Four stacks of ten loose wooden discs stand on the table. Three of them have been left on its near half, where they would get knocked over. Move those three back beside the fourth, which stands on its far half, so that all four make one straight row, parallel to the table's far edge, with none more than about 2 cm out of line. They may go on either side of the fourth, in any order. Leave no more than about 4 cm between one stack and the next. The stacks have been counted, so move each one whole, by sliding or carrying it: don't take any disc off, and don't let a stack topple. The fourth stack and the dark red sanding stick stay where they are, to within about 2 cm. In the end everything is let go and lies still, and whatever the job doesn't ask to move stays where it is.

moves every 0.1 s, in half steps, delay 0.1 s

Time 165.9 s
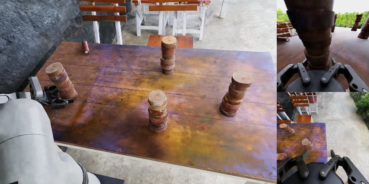C549 R609579342512587548597500476088e555534199 L401673406578541547551500414088e354583273

L504510512499496497460
L503510514499494497460
L504510512499496497460
L504510512499496497460
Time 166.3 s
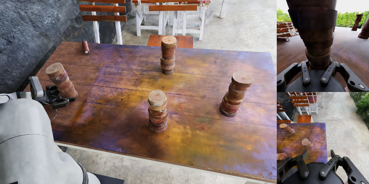C549 R609579342512587548597500476088e555534199 L401674406578542547551500414073e354583274

L504510512499496497460
L504510512
L504510512
L504510512
L505510510
L504502509
L504496509
L504492509
L504488509
L504488509
L504488509
L504488509
L504488509
L505488508
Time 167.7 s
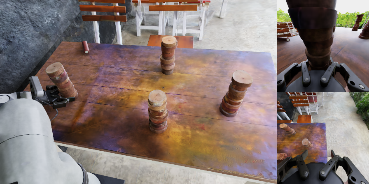C549 R609579342512587548597500476088e555534199 L401673407578541548552500415073e354583274

L504488505
L502490501
L499490497
L498492496
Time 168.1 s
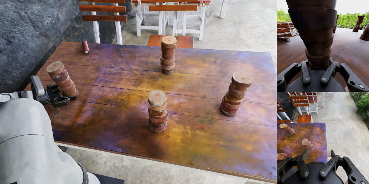C549 R609579342512587548597500476088e555534199 L402673408578541548553499415073e354583275

L498494496
L498494496
L498496496
L499498497
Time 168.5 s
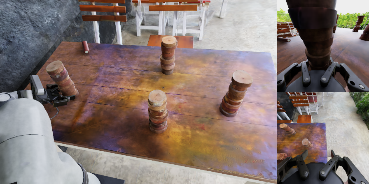C549 R609579342512587548597500476088e555534199 L402672408577541548553499415073e354582275

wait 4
L500498500
hold
L507498504501502498490
L511498509501504498490
L520498517501508498490
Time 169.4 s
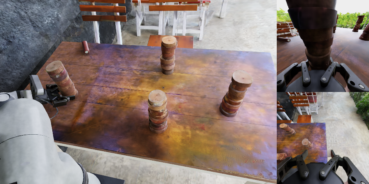C549 R609579342512587548597500476088e555534199 L402672408577541548553499415073e354581275

L528498527501512498490
L541500540501518498490
L549504554500522500490
L558508566500526500490
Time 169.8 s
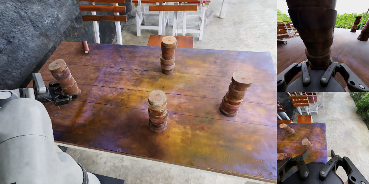C549 R609579342512587548597500476088e555534199 L406671409580541544548500413073e353581278

L562510575500530500490
L567512581501532498490
L572512584499532497490
L575514584500532496490e509534635
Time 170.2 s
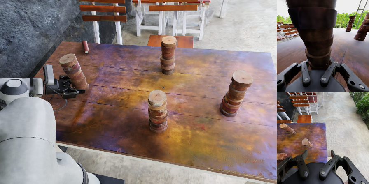C549 R609579342512587548597500476088e555534199 L416670416585542531535500406073e352581292

L577514580500530496490e516534634
L578514576500530496490
L579512574502532497490
L579512570502532497490
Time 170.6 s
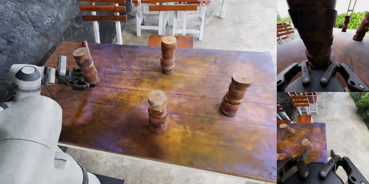C549 R609579342512587548597500476088e555534199 L429670425589542517519499402073e354582310

L581512571503530495490
L583514567503528495490
L586514562501528494490e557534617
L589516557501528494490e564532614
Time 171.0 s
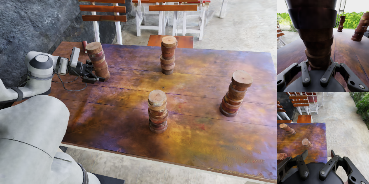C549 R609579342512587548597500476088e555534199 L442670432591542503503499400073e359584326

L590516556502528497490
L590520548504528498490
L590522544502526497490
L592520538502524497490
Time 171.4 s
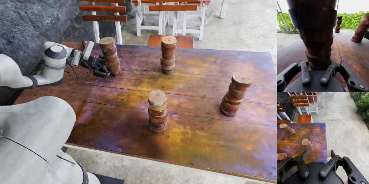C549 R609579342512587548597500476088e555534199 L455669438590542491491499400073e366585339

L593520536501524494490e580530587
L595518533501522494490e582526581
L595520528502522497490
L594522523504520498490
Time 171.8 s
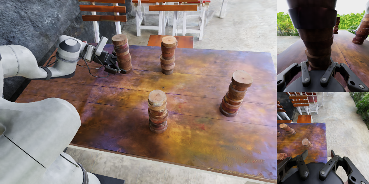C549 R609579342512587548597500476088e555534199 L469669441589541481479498402073e376587350

L596522516504520498490
L591520512502516497490
L586520508502514497490e576520549
L577518508500512496490e568516542
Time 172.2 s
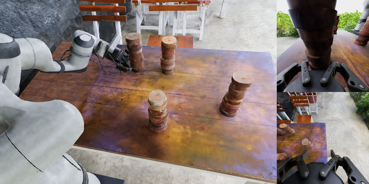C549 R609579342512587548597500476088e555534199 L486669441586542472469499405073e387588359

L568520504502512497490
L553520505503510499490
L542518505503508499490
L528518508503506499490
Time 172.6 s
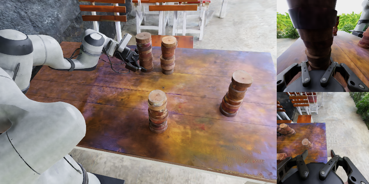C549 R609579342512587548597500476088e555534199 L497670440585540467465499406073e393589363

L518520509e538500519
L512526512e536502518
L505532510
L502534513505504503490
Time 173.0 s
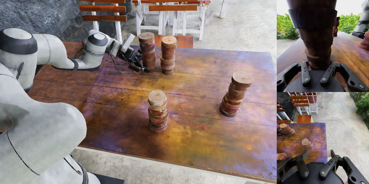C549 R609579342512587548597500476088e555534199 L501670440586539466464499407073e396589365

L499532513505504503490
L499524516505504503490
L501520514e529498513
L502518513
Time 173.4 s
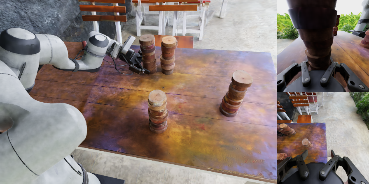C549 R609579342512587548597500476088e555534199 L501672440586539466464499407073e397589365

L501518510
L498516511505504503490
L496514510504504505490
L496514510504504505490
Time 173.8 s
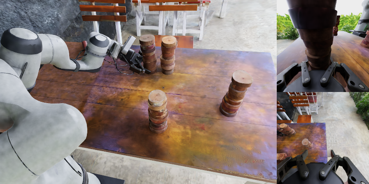C549 R609579342512587548597500476088e555534199 L501673440586538466464499407073e398589366

L496514507
L497514505
L496512502
L497512501
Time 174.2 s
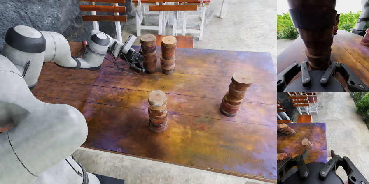C549 R609579342512587548597500476088e555534199 L501673441584541465462500408073e401588367

L496510500
L496510500
L496510500
L496510500500498500515
L496510500500498500515
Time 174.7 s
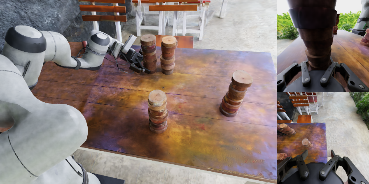C549 R609579342512587548597500476088e555534199 L501673441585541465462500408073e401588367

L494510501500498500515
L493508500500498500511
L490492505
L479488511e503492502
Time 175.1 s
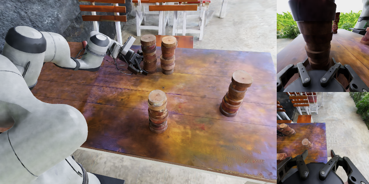C549 R609579342512587548597500476088e555534199 L499675441584541466463500407088e400588367

L455480517e498490499
L434470520
L409460510
L395450499
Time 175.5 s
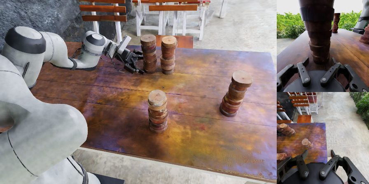C549 R609579342512587548597500476088e555534199 L493675445585541468464500407088e399588366

L394446463
L399448428498504496500
L420454383497506498500
L440458346497506498500
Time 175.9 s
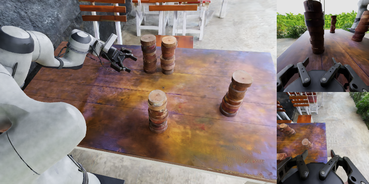C549 R609579342512587548597500476088e555534199 L476671444586541469465501406088e391584362

L468462319498506499500e388408396
L491464309e395410388
L515466303501506503500
L529470300501508506500
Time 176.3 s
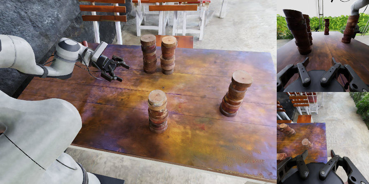C549 R609579342512587548597500476088e555534199 L469668424587537468466500406088e377575350

L542478303503510507500
L546484307504510509500e452434410
L545494316505510510500e460446417
L541496326505510508500
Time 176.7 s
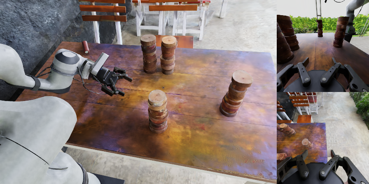C549 R609579342512587548597500476088e555534199 L473667402587536467465499406088e369568339

L537500344505508508500
L530506359503508507500
L521510382505508508500
L514514396505510508500
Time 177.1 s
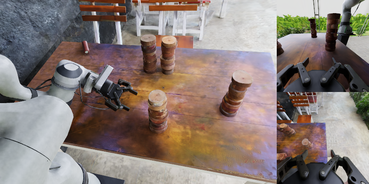C549 R609579342512587548597500476088e555534199 L479668382586537466463499407088e364566331

L506514417505510508500
L504510432505510508500e494488480
L501506449506508506500e494490482
L499500460504506505500
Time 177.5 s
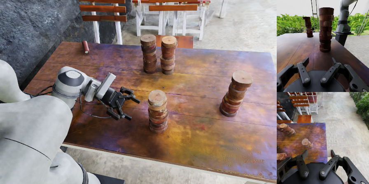C549 R609579342512587548597500476088e555534199 L481671371585538464461499408088e363565329

L499496467502504504500
L500496469502506504500
L502496471504506505500
L502496471504506505500
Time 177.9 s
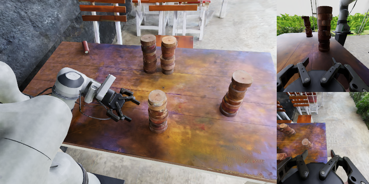C549 R609579342512587548597500476088e555534199 L481671370585538464461499408088e363565328

L502496471504506505500
L500494477
L499494486
L497494493
